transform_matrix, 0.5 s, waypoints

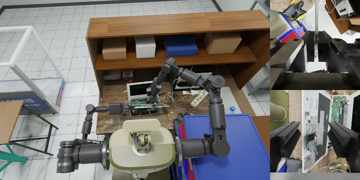R 431 -97 301, -1 25 -97, 100 6 0, 44. L 407 31 199, 3 -100 -7, 81 -2 59, 4. Camera -192 29 1349, 56 -1 -83, -5 -100 -2
right matrix: -0.063 0.998 -0.013 0.431 0.967 0.064 0.245 -0.097 0.246 0.003 -0.969 0.301; gripper: 0.044
left matrix: 0.592 0.806 0.027 0.407 0.076 -0.022 -0.997 0.031 -0.802 0.592 -0.074 0.199; gripper: 0.004

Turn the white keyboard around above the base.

right matrix: -0.067 0.998 0.004 0.433 0.997 0.066 0.041 -0.096 0.040 0.007 -0.999 0.289; gripper: 0.036
left matrix: 0.087 0.995 0.051 0.421 -0.019 0.053 -0.998 0.029 -0.996 0.086 0.024 0.216; gripper: 0.000
